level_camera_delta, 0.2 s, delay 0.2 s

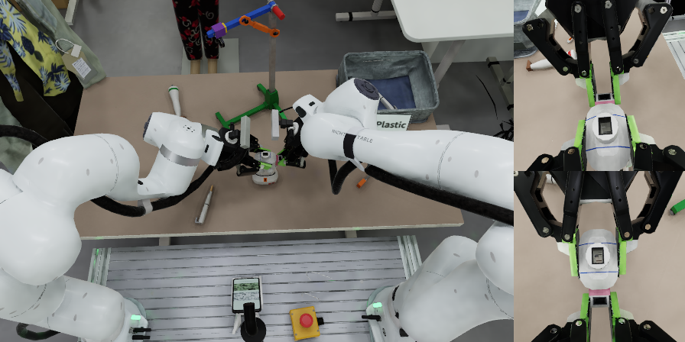R 64 972 531, -50 86 -3, -3 1 100, 22. L 18 972 529, 86 51 2, 2 0 -100, 41. Camera 1093, -1 89 45, 100 1 0

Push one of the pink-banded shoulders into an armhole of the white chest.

R495500500500500500478 L500500500500500500460
